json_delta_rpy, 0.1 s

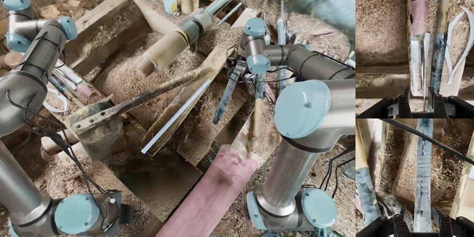R 627 -252 88, 8 -4 -100, 41 91 -1, 55. L 712 653 198, 19 21 -96, -76 65 -1, 39. Camera -17 48 968, 42 1 -91, -2 -100 -2

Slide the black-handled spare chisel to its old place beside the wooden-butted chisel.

{"right": {"position": {"x": 0.2, "y": -0.6, "z": 0.1}}, "left": {"grip": 0.44}}
